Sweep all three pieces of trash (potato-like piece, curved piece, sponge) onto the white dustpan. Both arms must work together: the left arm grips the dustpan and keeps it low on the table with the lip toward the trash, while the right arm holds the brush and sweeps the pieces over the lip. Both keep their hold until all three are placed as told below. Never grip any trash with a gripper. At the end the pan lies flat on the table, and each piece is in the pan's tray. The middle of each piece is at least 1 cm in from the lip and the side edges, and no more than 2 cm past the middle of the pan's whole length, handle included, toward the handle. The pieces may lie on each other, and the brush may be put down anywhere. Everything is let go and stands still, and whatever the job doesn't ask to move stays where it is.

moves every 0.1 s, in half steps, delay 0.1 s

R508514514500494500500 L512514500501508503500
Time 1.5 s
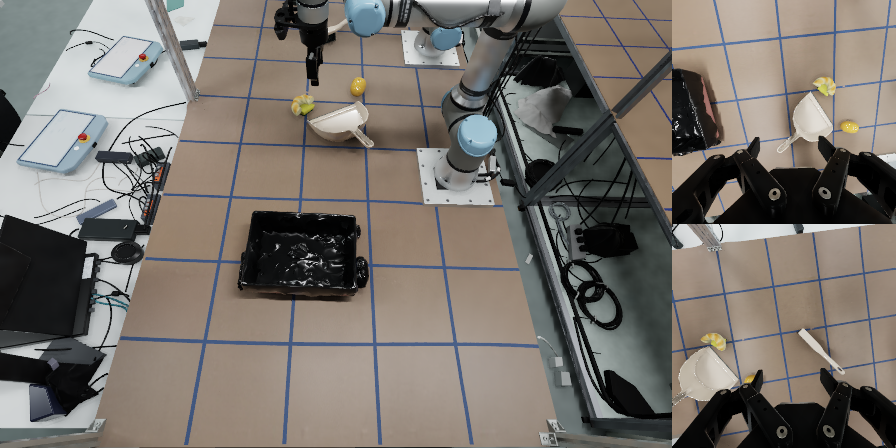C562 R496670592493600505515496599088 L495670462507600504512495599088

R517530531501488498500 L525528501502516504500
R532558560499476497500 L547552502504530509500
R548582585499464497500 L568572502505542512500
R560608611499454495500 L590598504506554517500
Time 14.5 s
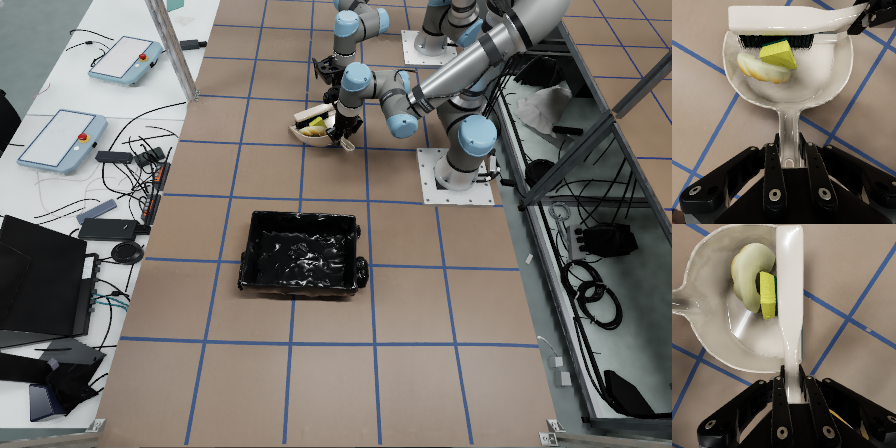C562 R516738514500600500450500587023 L517737460494599511586500551031

R525430632500514500490 L524500519503510502490
R556416646500520500490 L545500531503518502490
R589422653500524500490 L573498554503532502490
R612432657500526500490 L596500574502542501490
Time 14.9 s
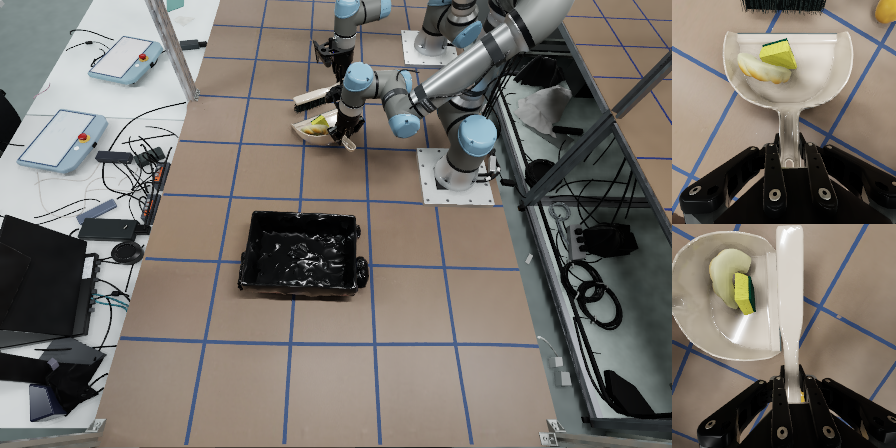C562 R519730530499600500456500590023 L520736462494599512589500546031

R630456659501528498490 L603500581503544499490
R643476657501528498490 L604502583501544498490
R650492656499528497490 L590502575497538498490
R654502656498528499490 L580502569492534498490
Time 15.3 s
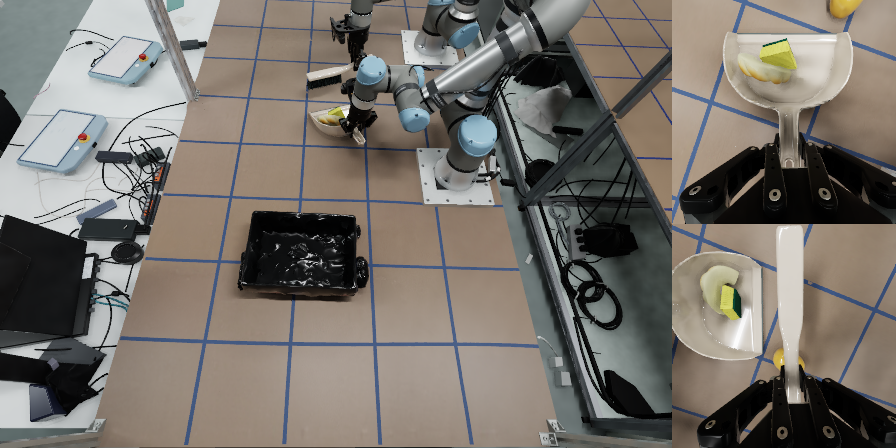C562 R535724549499600500467500594023 L532736472496599514596499529031

R649506649498528499490 L558502552492526498490
R643508641500526500490 L541502537492518498490
R622510617500522500490 L526502522494510499490
R602510596500518500490 L516502512496506500490
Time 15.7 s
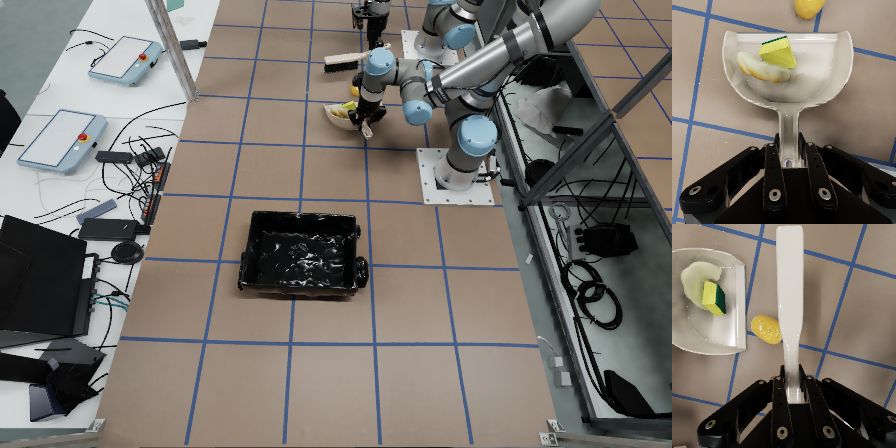C562 R550724565499600500476500597023 L538736477498599511598500520031

R569508565501512498490 L509502505
R544506539501508498490 L505500503
R525504521
R513502510
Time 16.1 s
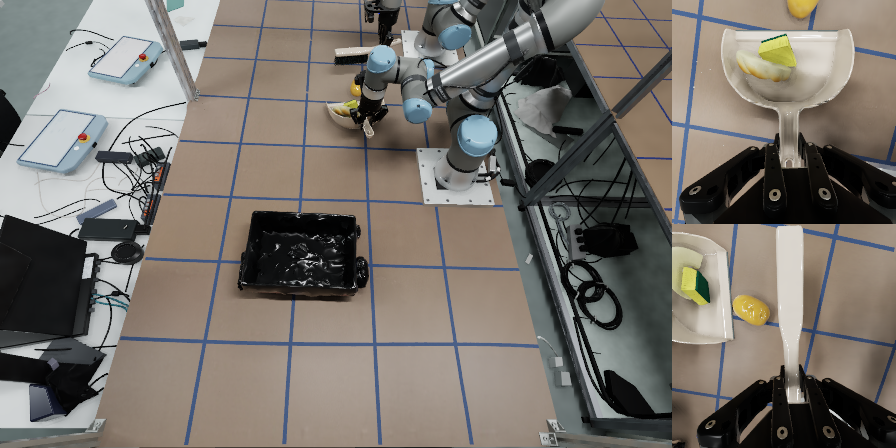C562 R560724575499600500482500598023 L540737478498600510598500518031

R506502506
R504502505
R502502504
hold
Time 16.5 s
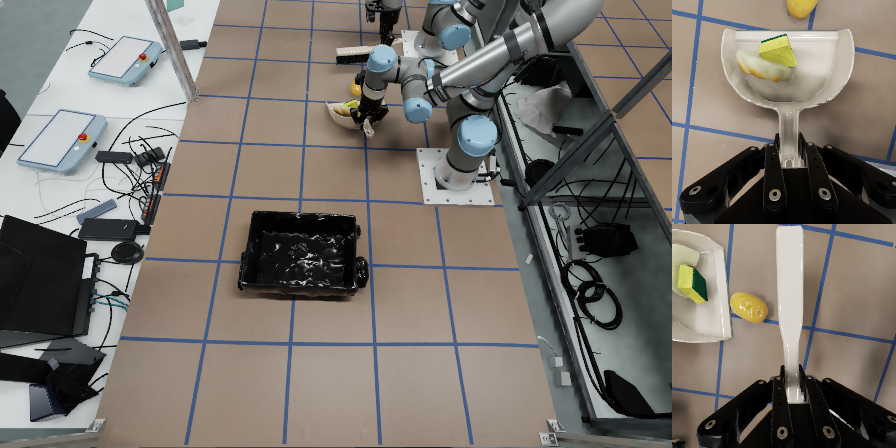C562 R561725576500600500483500599023 L540736479498600509598500518031

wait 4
R499522495
R501546491
R502580480
R503608474
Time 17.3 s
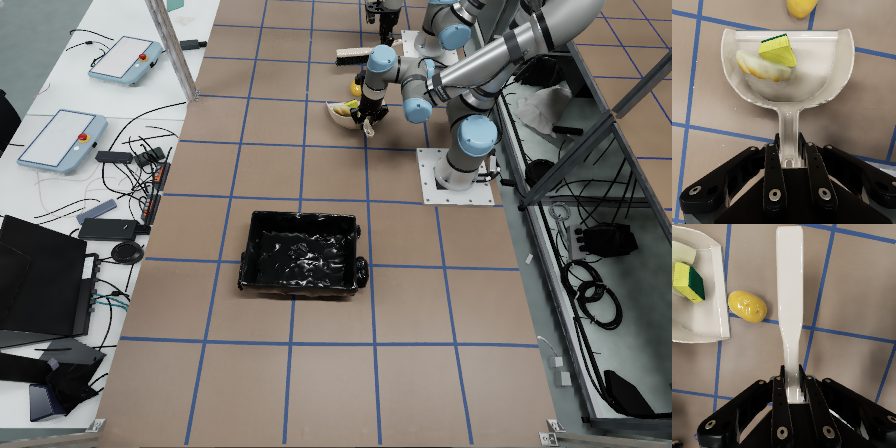C562 R561728575500600500483500599023 L540737478498600509598500518031

R509600452 L500502500498500499490
R512582431
R516554412
R520532398
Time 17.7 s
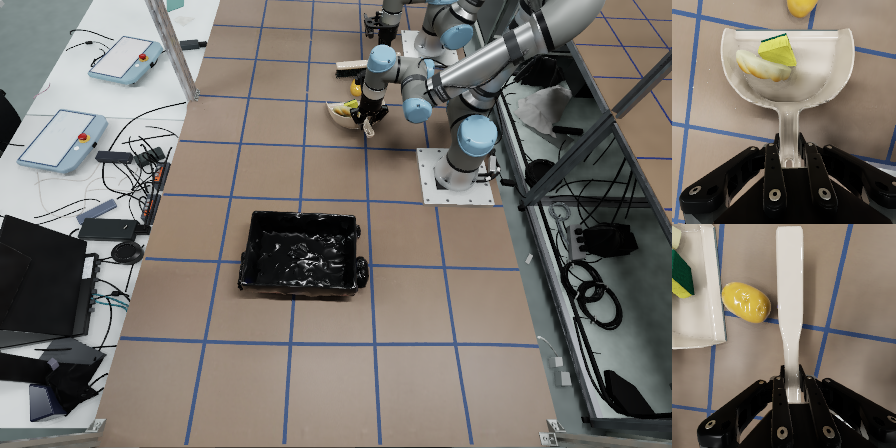C562 R562740569500600500483500599023 L540737478499600509598500518031

R519516391
R518506385
R518500385
R520496387
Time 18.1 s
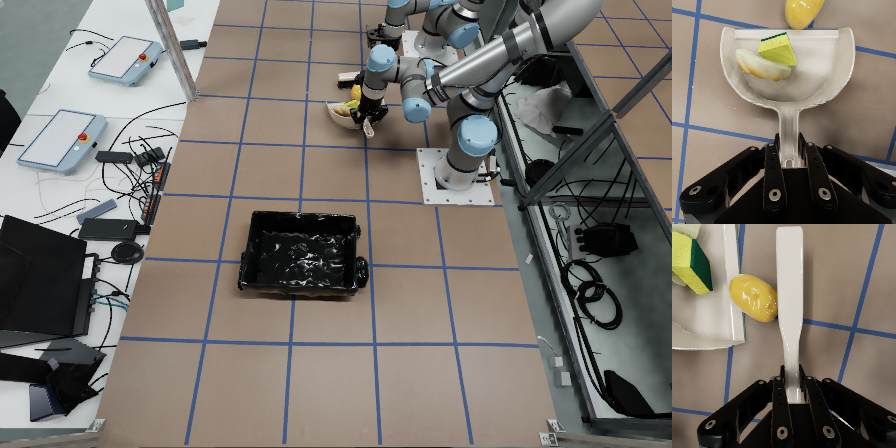C562 R564742558500600500483500599023 L540737478499600509598500518031

R519492391
R517488394
R516488401
R516488405
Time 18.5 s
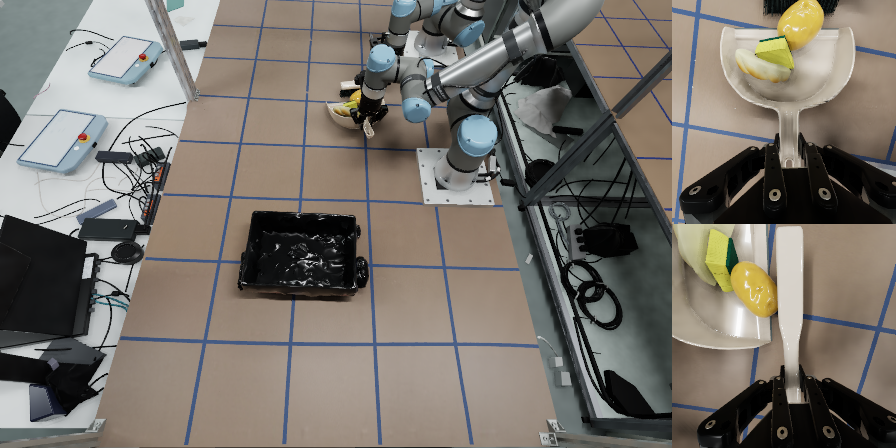C562 R566741545500600500483500599023 L540737478499600509598500518031

R514492420
R511494433
R506496462
R504496486
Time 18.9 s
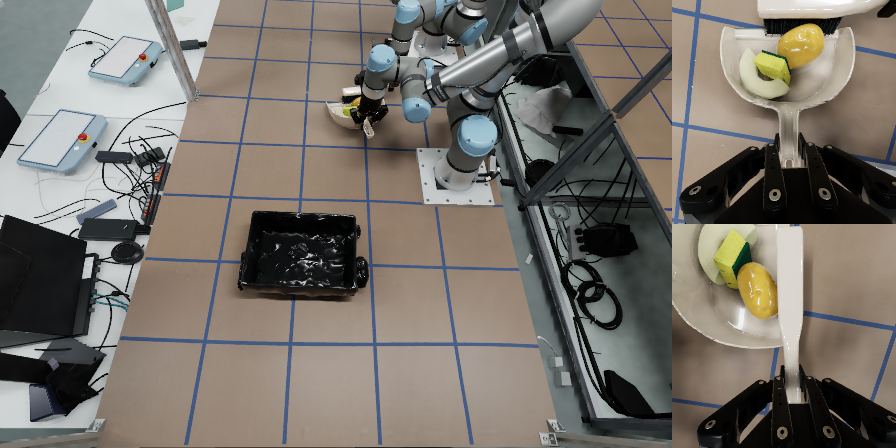C562 R568740534500600500483500599023 L540737478499600509598499518031

R495496529 L501500498
R490494566 L501502498
R484496592 L500506496502500501490
R482496607 L501510494504500500490
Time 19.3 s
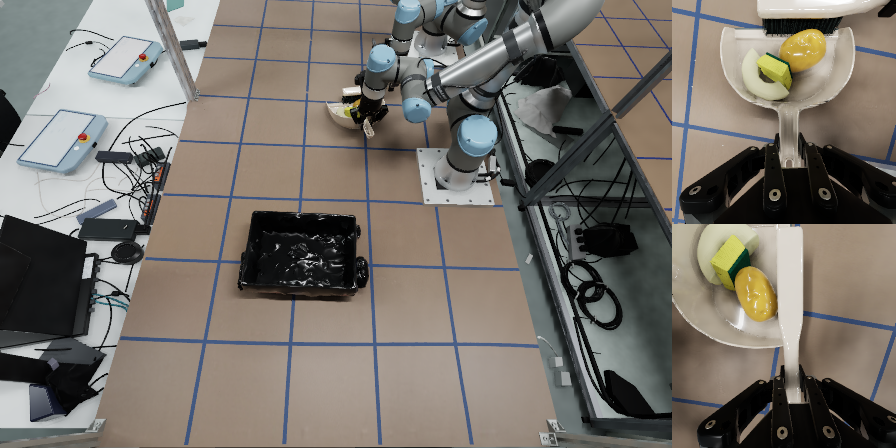C562 R567739539500600500483500599023 L540737478499600509598500518031

R483510597 L500510496
R488522581 L500508496
R491522555 L499506497
R495518532 L501504498
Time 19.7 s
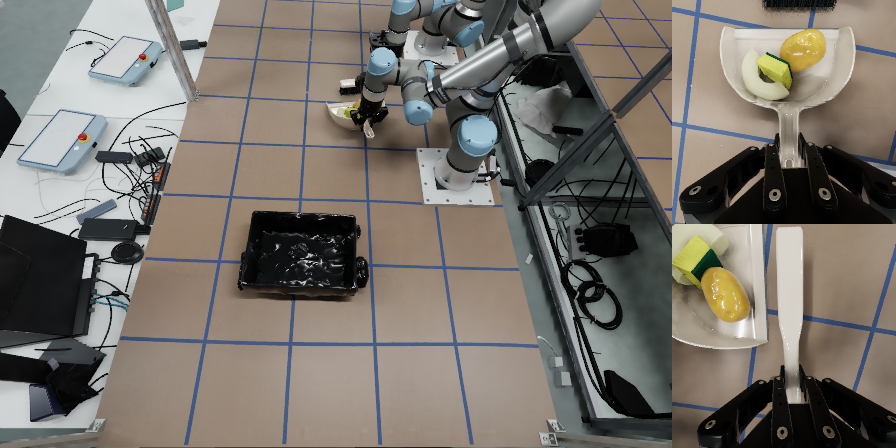C562 R565741550500600501483499599023 L540738478499599511598499518031

R497510517
R499504506
hold
hold
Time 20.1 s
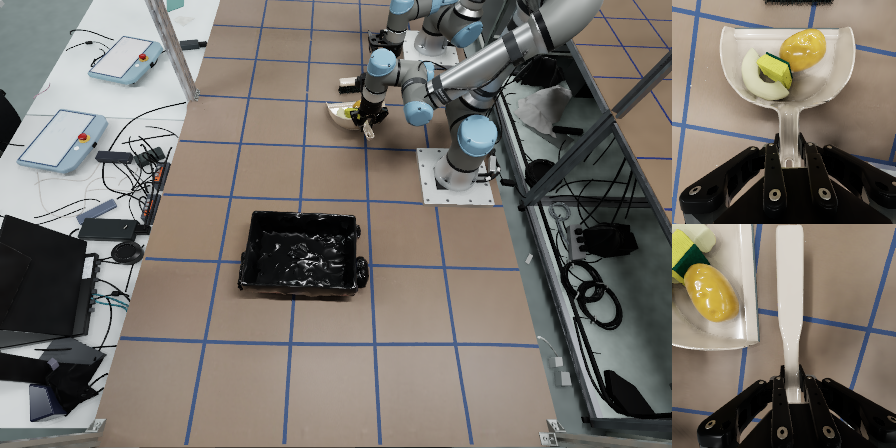C562 R565742552500600501483499599023 L540738478499599511598499518031

hold
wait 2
R500500500498500499534 L500500500500500500531
R500500500500500500534 L500498500500500500531
R500498500500500500534 L498498499500500500531
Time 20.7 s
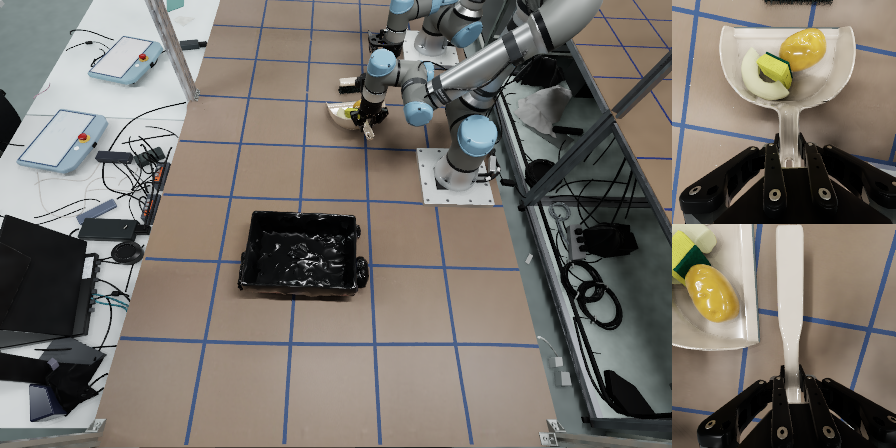C562 R565742552500600500483500599023 L540738478499599511598499518031

R500498500500500500534 L498498499500500500531
R500474500500500500540 L499474497500500500540
R500450500500500500539 L499450495499500502540
R500410500500500500531 L499410490499500502528
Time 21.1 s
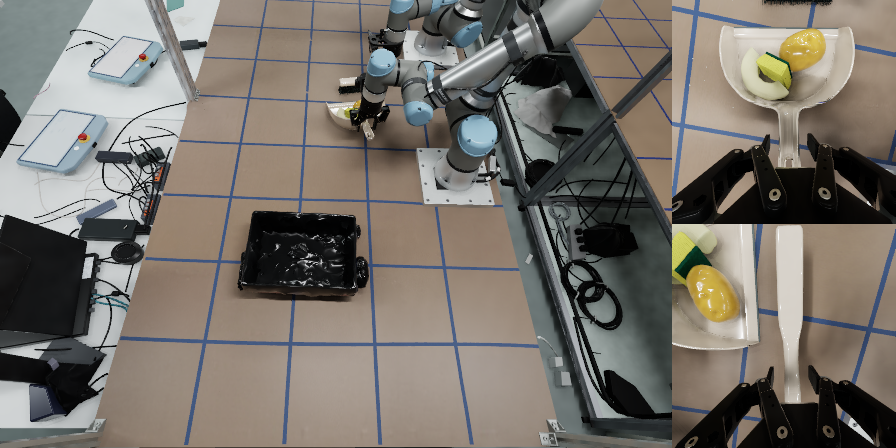C562 R565741552500600500483500599058 L540737477499599511598499518062

R500378500500500500531 L501378487499500502527
R500372500500500500516 L501372487500500500523
R502374501 L503374488500500500512
R502408501 L503408490
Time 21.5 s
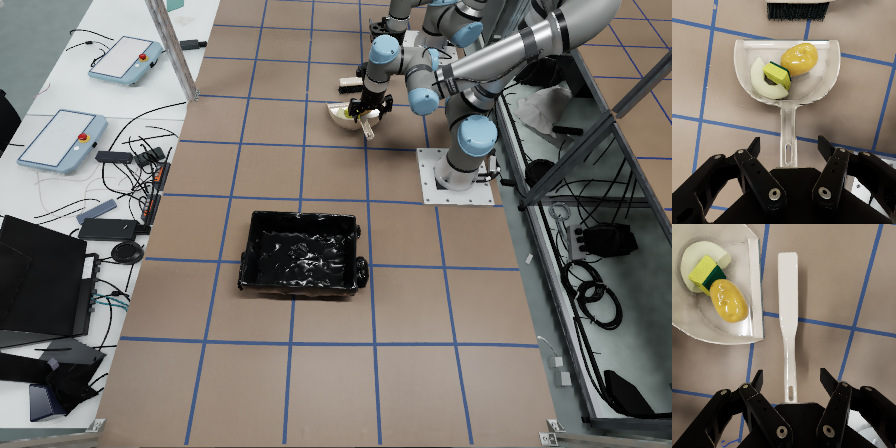C562 R565727552500600500483500599088 L540723476499599510598499518088

R502440501 L503440495
R501466498 L502466497
R501482498 L501482498
R501492498 L500492500
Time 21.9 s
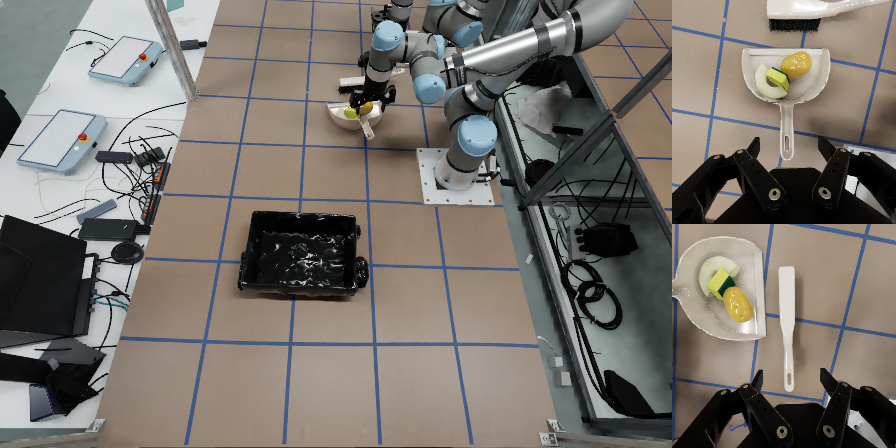C562 R565720552500600500483500599088 L540716475499599510598499518088

R501496498 L498496499
hold
hold
hold
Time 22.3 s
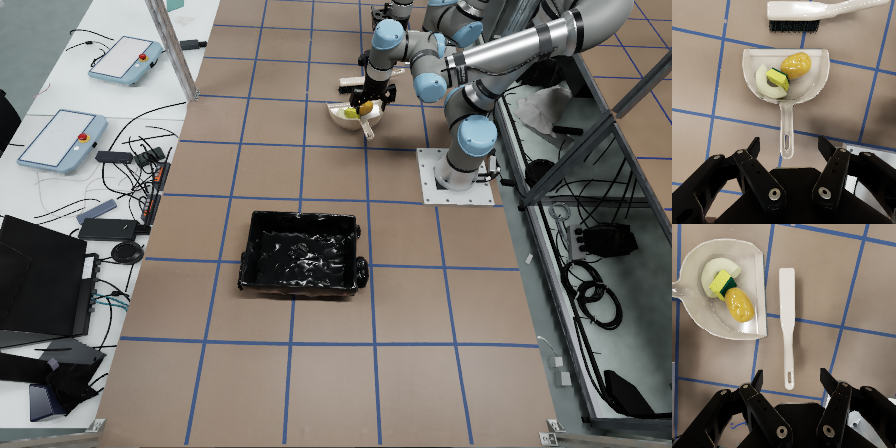C562 R565719552500600500483500599088 L540716475499599511598499518088

hold
hold
hold
hold
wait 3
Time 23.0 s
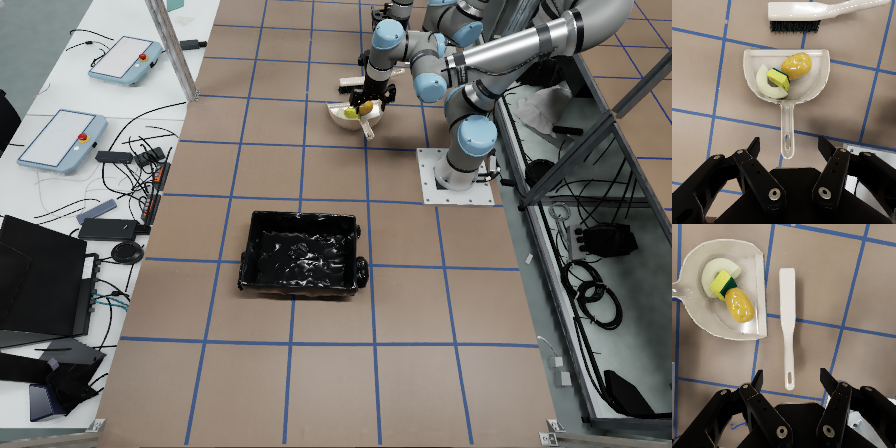C562 R565719552500600500483500599088 L540716475498599511598500518088

hold
hold
hold
hold
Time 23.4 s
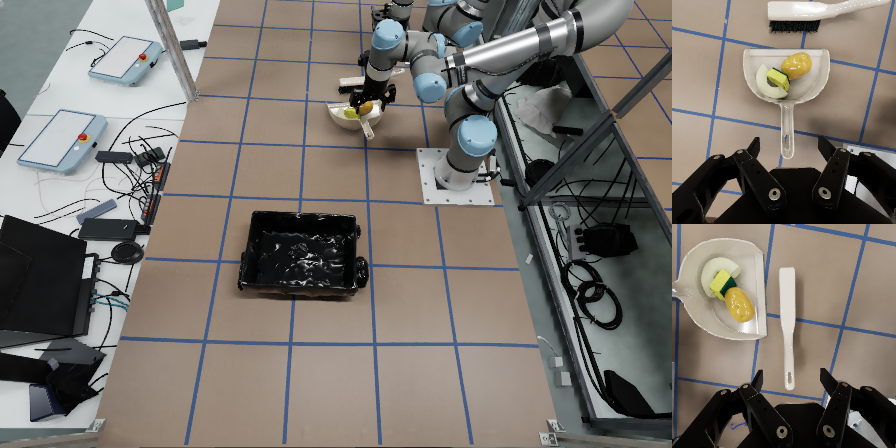C562 R565719552500600500483500599088 L540716475499599511598499518088

done
